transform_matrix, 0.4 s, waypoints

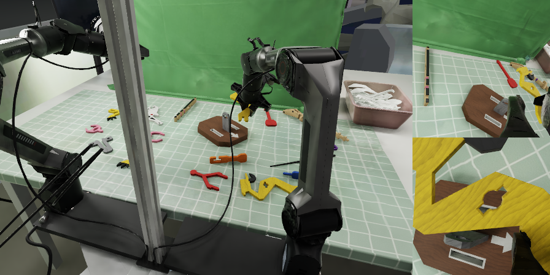R 424 -108 131, 46 8 -88, -36 -89 -27, 27. L 316 209 323, 84 -44 -33, -26 -84 47, 22. Camera -390 -207 531, 81 25 -54, 29 -96 0
right matrix: 0.810 -0.364 0.459 0.424 -0.447 -0.891 0.081 -0.108 0.379 -0.271 -0.885 0.131; gripper: 0.027
left matrix: 0.481 -0.264 0.836 0.316 0.303 -0.845 -0.441 0.209 0.823 0.466 -0.326 0.323; gripper: 0.022

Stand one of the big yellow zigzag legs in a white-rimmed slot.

right matrix: 0.803 -0.203 0.561 0.417 -0.380 -0.899 0.219 -0.059 0.460 -0.389 -0.798 0.190; gripper: 0.000
left matrix: 0.483 -0.337 0.808 0.317 0.394 -0.740 -0.545 0.174 0.782 0.582 -0.224 0.352
